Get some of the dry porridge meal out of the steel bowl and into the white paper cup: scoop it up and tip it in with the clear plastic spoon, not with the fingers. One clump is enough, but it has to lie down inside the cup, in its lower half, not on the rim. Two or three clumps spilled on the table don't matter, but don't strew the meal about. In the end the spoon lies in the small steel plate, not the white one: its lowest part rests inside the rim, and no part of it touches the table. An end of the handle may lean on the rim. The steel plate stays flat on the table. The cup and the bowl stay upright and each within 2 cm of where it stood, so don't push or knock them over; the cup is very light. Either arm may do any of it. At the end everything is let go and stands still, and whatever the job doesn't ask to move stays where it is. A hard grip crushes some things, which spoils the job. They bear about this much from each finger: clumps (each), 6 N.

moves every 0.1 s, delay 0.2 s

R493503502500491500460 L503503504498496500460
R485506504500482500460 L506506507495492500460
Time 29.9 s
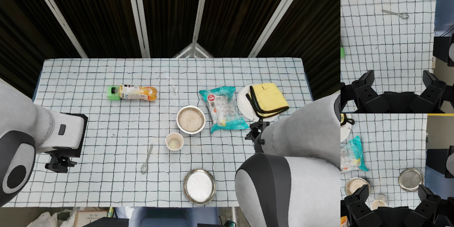C569 R557637272499600502494502400085e552553152 L435639278500600500494500400085e426553161

R472512507500469500460 L511512514491486500460
R466515510500460500460 L513514518488482499460
R459518511500453500460 L516516522487479497466
R457519512499449500468 L517517523486477496475
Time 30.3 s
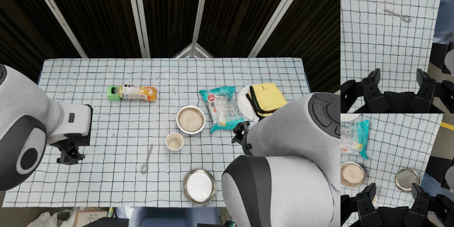C569 R549640273499600502530502404057e555552155 L438642282501600492510492401059e428550171

R454518511499448500477 L518517523486477495484
R454517512500449500487 L519517523486477494494
R453517510500449500500 L518516524488476493500
R453519508500448500500 L518517523488476492500
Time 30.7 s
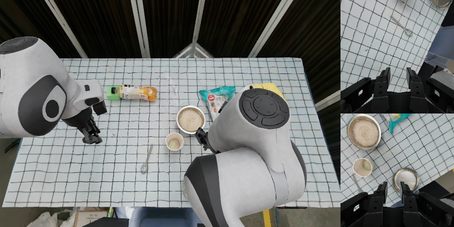C569 R530648278499600500588501452021e560548167 L445650290513596474541471413030e430546194

R453520508500448500500 L518518523489477490500
R454519508500448500500 L519518524489477489500
R457520506500448500500 L519517524491476489500
R458521506500449500500 L519517524492476488500
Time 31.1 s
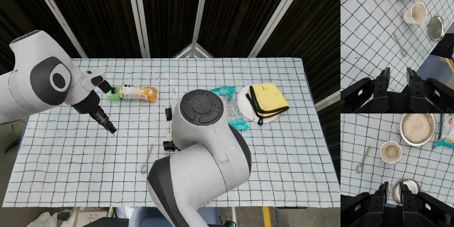C569 R510656281499600500596501529019e558546182 L453658300535588466563452439031e430547213

R461524505500449500500 L520519524494476487500
R463525504499449500500 L520521524494477487500
R467527504499448500500 L521521523496478487500
R470528504500448501500 L522519522497479488500
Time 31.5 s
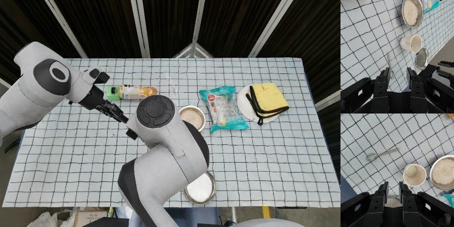C569 R493665283500600499547500588019e550546195 L461665309560575474569434470031e428551225

R476533503500448501500 L520518519499481489500
R481536502500449501500 L520518516499484491500
R490542504500449500500 L525520513500488492500
R496546505500448501500 L530523512501490494500
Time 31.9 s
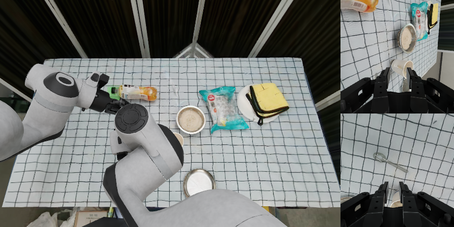C569 R482677284501600500470501596019e540549205 L469673317577563490563422493031e428554233

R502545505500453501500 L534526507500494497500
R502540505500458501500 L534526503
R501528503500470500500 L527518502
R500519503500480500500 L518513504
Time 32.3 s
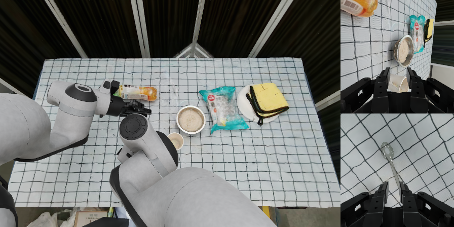C569 R480695285500600500414500551019e532554216 L482682320582558499558418500031e430558240

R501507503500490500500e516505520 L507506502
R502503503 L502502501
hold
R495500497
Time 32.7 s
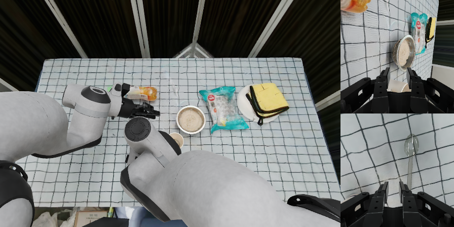C569 R481702286500600500404500528019e534557225 L488687321582558499558418500031e433561243

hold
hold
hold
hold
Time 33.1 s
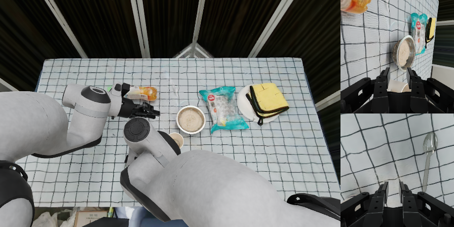C569 R481702286500600500404500528019e534557225 L488687321582558500558418500031e432561244

hold
R489501501 L493495507
R479502502500501500500 L486489513
R465503504500502500500 L475481523
R460504505500502500500e492515520 L471476526
R466504505e496514520 L476480522
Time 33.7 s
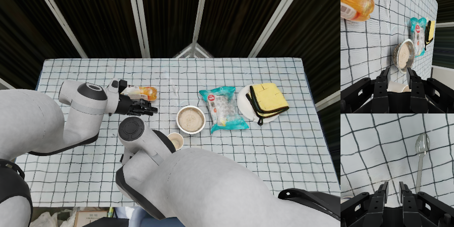C569 R475703286500600500404500529019e532559227 L484684325582558501558418500031e431561244

R477503505500502500500 L484487515
R492501502 L494497506
R496499499 L498499502
hold
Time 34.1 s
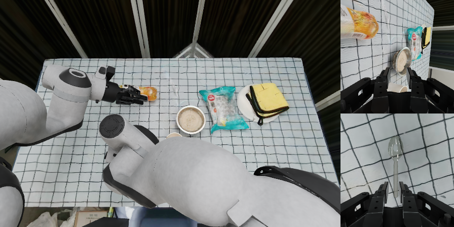C569 R463704288499600500405500531019e530564233 L476677333582558500558418500031e429561244

hold
hold
hold
hold
hold
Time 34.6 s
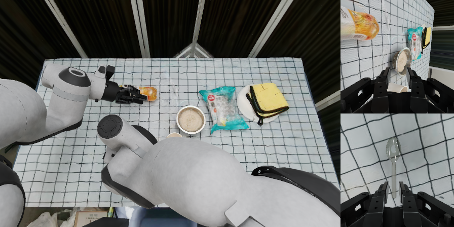C569 R462704288500600500405500531019e529564233 L476677333582557500557418500031e428561244

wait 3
R500503500498500500500
R500506500497500501500
R499506500497499501500
R499506501497499501500e509508514
R498506500496499501500e511509516
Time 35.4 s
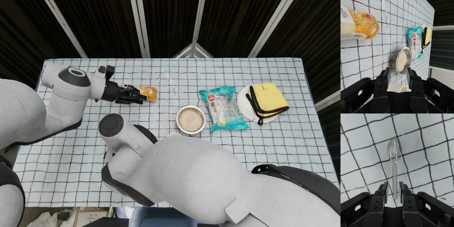C569 R462705288499600498405500531019e530565234 L476677333582558500558418500031e428561244

R499506502496500501500
R499507502496500501500
R497506498496499501500
R498504499497499501500e510508513
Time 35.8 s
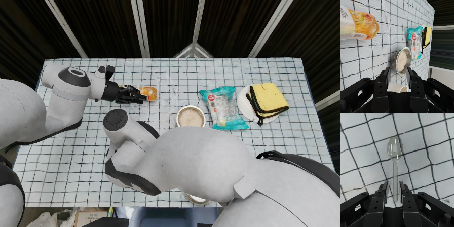C569 R463708288498600493405500531019e533568239 L476677333582558500558418500031e428561244

R500504501e513508513
R500503501
R499503500
R497503499
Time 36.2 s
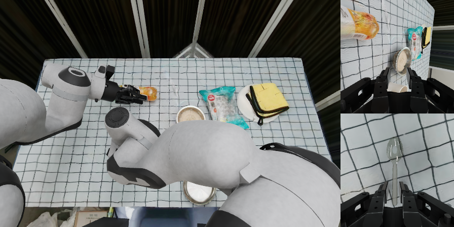C569 R463709288497599490405500530019e536570243 L476677333582558500558418500031e428561244

R498504501e506506508
R499505501e508507510
R499504502
R500503501
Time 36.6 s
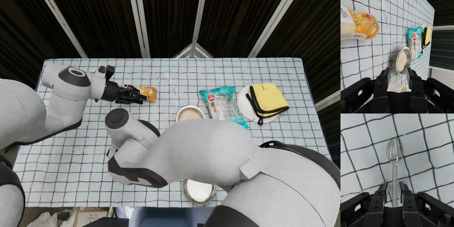C569 R462711288497599490405500530019e536571244 L476677333582558500558418500031e428561244

R498502500
R499503500
R500504501e506506507
R500500500
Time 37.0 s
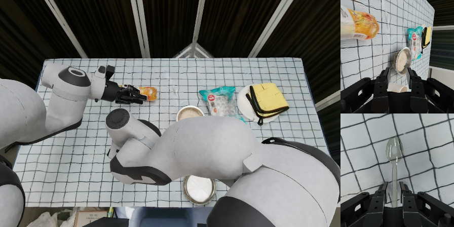C569 R462711288497599490405500530019e538572246 L476677333582558500558418500031e428561244

hold
hold
hold
hold
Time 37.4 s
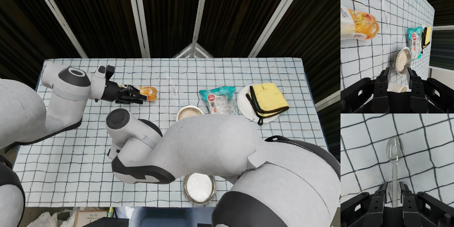C569 R462711288497599490405500530019e539573247 L476677333582558500558418500031e428561244

R499500500500500500480
R499500500500500500480
R500500500500500500483
R500500500500500500492
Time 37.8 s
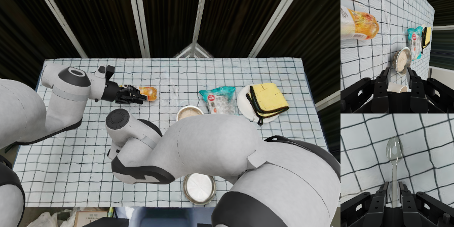C569 R462711288497599490405500530012e539573247 L476677333582558500558418500031e428561244

R500500500500500500492
R500500500500500500492
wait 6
R502490499501502499492
R504479498503505499492
R509460495505509498492
R513450493505512498492
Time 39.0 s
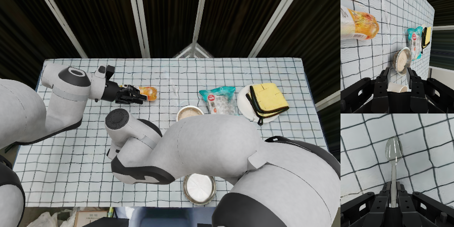C569 R462710288498600491405501532007e540571244 L476677333582558500558418500031e428561244

R524450494506521497492 L509507497
R533455496507530496492 L517513493
R546465497507538495492 L529524488
R552469497506544494492 L535529486
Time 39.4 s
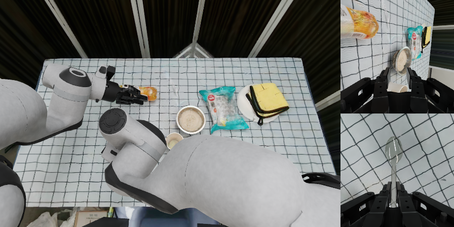C569 R469690287501600500417501556007e541558228 L477678332582557499557418501031e429561245

R557476501505547492492 L537531485
R557479502504548491492 L537531486
R554484504502548490492 L531526490
R552485507500548489492 L526521493
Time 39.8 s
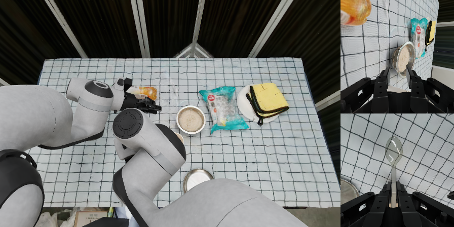C569 R491678286513599504469501595007e542549207 L492689326582558499558418501031e434564248

R548489512497547487492 L520515497
R545491516495546486492 L518514498
R539498521491546485492 L518515500
R535500525488545484492 L519515501
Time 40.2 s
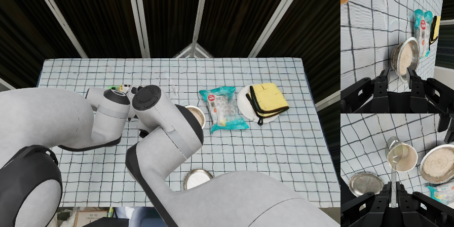C569 R513673288528595487540501592007e545549209 L502697322582558499558418501031e438568252

R526503526486538487492 L518513502
R520504525486533490492 L516512502
R512505520488525494492 L508507502
R508506518489519496492 L502503501
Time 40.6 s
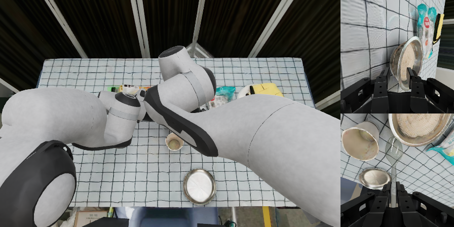C569 R528674297527584453586500550007e551559232 L509702322582558499558418501031e440571255

R501514519492511497492 L499500501501500500470
R496520520493505498492 L500500500501500500470
R493521519496502498492 L500501500500500500472
R495517516497500498492 L500501500500499500482
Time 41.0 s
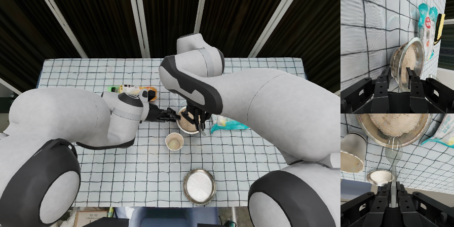C569 R531679304518574436596501528007e554572248 L511703322582558499558418500023e441573256

R499506509 L500501500500499500491
R499500503 L500501500500500500491
R500498500 L500501500500500500491
hold
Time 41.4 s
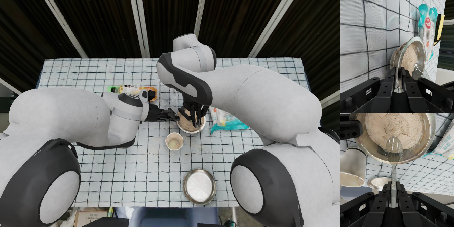C569 R530685309519571433596500527007e552582255 L511703322582557500557418500009e441573256

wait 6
R498504503
R497508507
R496511509
R497511508499501500492
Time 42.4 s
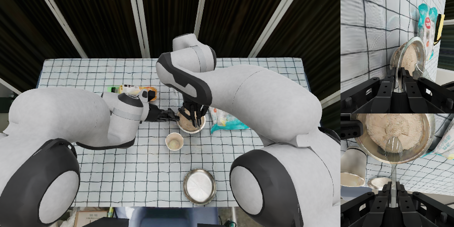C569 R529686310519572433596500528007e552582255 L511703322582557500557418500009e441573256

R498507506
R499505506
R498505506
R499506506
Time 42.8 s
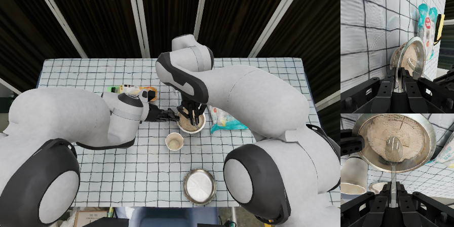C569 R528690313518571432596501527007e551587258 L511704322582557500557418500009e441573256

R499507506
R499506505
R499504505502500500492
R499504505505500501492
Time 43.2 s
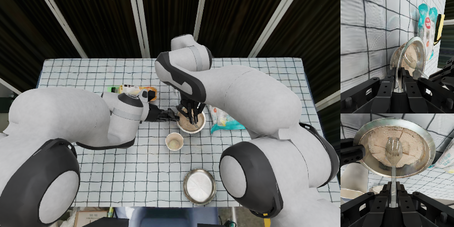C569 R527692315518571432596501527007e550589260 L511704322582557500557418500009e441573256

R499505506507500502492
R499506506506500502492 L501500497
R499507505508500502492 L501500497
R499507505510500503492 L501500497
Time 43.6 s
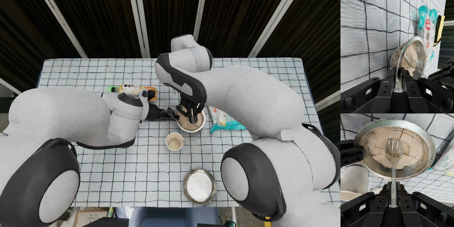C569 R527692316518574435596501527007e551587258 L510704323582558500558418501009e441573256

R500508502512500504492 L501500496
R502504494509500503492 L501500497
R502504495510500503492
R501504495510500503492
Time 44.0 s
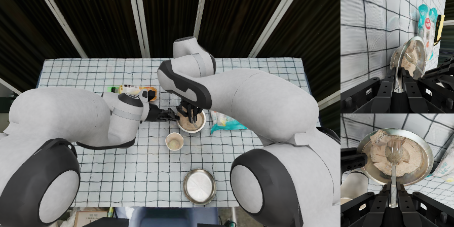C569 R527694317515583446596501527008e553581254 L511704322582557500557418501009e441573256

R501504495511500503492
R501504496511500503492
R501504495511500504492
R500504496511500504492
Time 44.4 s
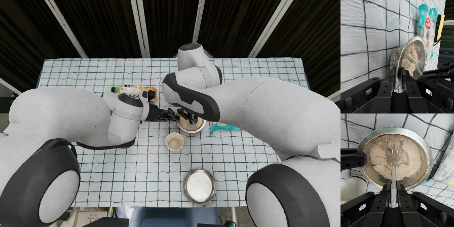C569 R528696316511591459596500527008e555572248 L511704322582557500557418501009e441573256

R500505497512500504492
R500505497512500503492
R500504496512500504492
R501504497512500504492
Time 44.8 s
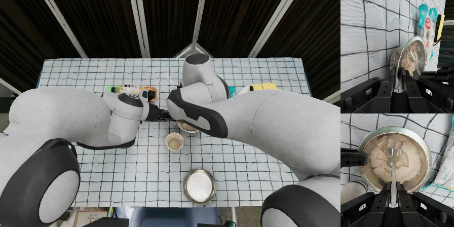C569 R528697315507597475596501527008e556565240 L511704322582557500557418501009e441573256

R502500495514500504492 L499500499500501500521
R502497492515500504492 L499500499500501500521
R502489488512500503492 L499500499500500500521
R503485487508500503492 L500499501500499500512
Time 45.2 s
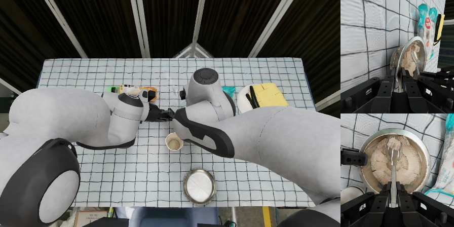C569 R528698314501600494596501527008e556560233 L511704322582557499557418500013e441573256

R502480489503500502492 L500497502
R502481489 L500498501
R501484490
R500488493
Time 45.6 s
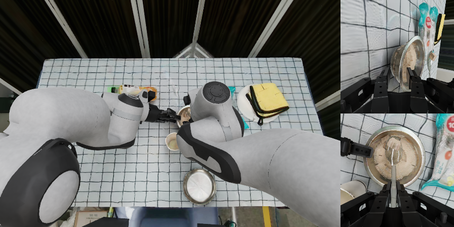C569 R530692310498600504596501527008e555554223 L511704322582557500557418500030e441573256

R501494495
R501495496
R500494496
R500492495
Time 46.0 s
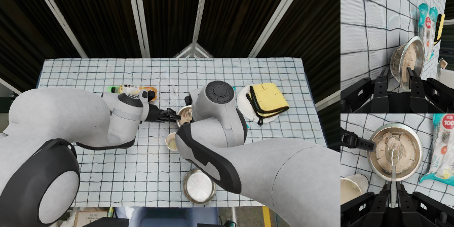C569 R530687307498600504596501527008e553551217 L511704322582557500557418500030e441573256

R500493495
R501494496
R501495496
R500496497
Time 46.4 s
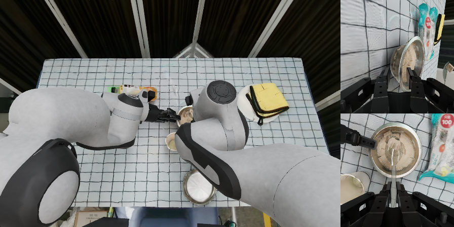C569 R530684306498600504596501527008e552550214 L510704322582557500557418500030e441573256

R499499498
hold
hold
hold
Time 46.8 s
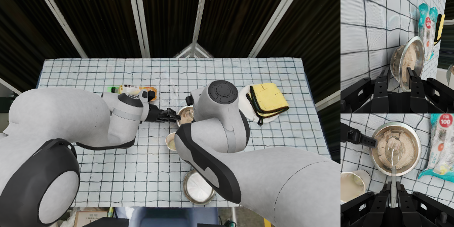C569 R530683305498600504596501527008e551549212 L510704322582557500557418500030e441572255

R495501490 L492494500
R491500481499499499492 L483488500
R486498468498498499492 L470479498
R483496462497497499492 L462475497500501500500
R482497459497497499492 L458475493500501504500
R482498460497498498492 L458477491499501506500
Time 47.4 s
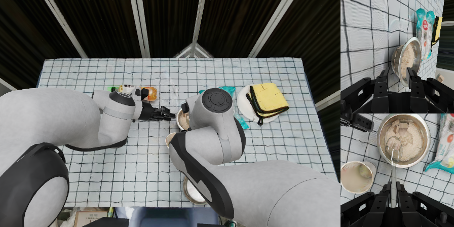C569 R526683296499600501596501529008e549548207 L502698322582558501558418500030e438568252

R482498461496498498492 L457478487499501509500
R482497461495498498492 L453479487499501509500
R485494473490498496492 L450479486499500510500
R489494483485499494492 L452479486499500510500
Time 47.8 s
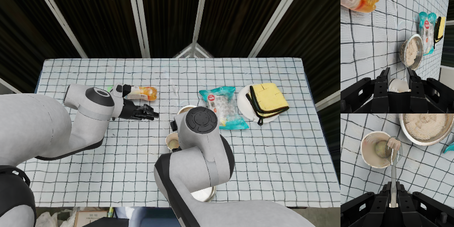C569 R518682280501600495594500533008e544546196 L484688319575566500566425500030e433559241

R494493501482500494492 L453480485500501511500
R498494509483500494492 L452480486500501511500
R499495510483500493492 L451480486499500511500
R496494508483500492492 L451480486499501511500
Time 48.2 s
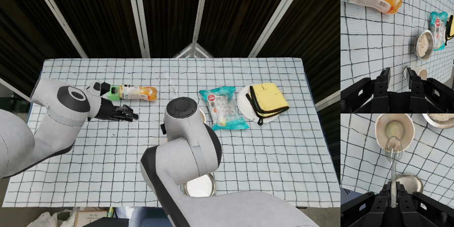C569 R514680274508596475594501534008e544547201 L464680315565576501576435500030e430552227

R495495510483500493492 L455481486499501511500
R496495511483500493492 L457482487499500510500
R496496512483500493492 L468487489499500507500
R496495512483500492492 L477491492499501505500
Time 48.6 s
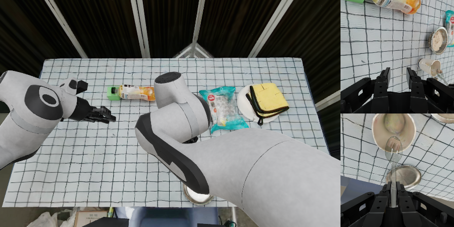C569 R513678277516586452594501534008e549554222 L444671310552585501585448500030e427548215

R496496513483500492492 L490498496499501503500
R496496514483500493492 L497500499
R495496515484500493492
R495495514484499492492
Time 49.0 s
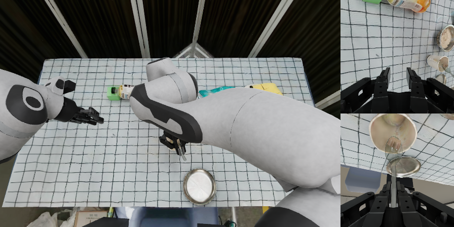C569 R512677281523569432594501534008e550566241 L436668308547588500588453500030e426547210

R496496512486499494492
R496498511489500495492
R499499507495500497492
R500498503
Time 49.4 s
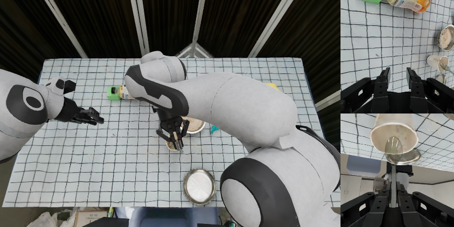C569 R510676286529551419594501534008e546581254 L436668308547588500588453500030e426547210

R501496495506499501492
R504495491510500503492
R507495484515500506492
R508495482517500507492
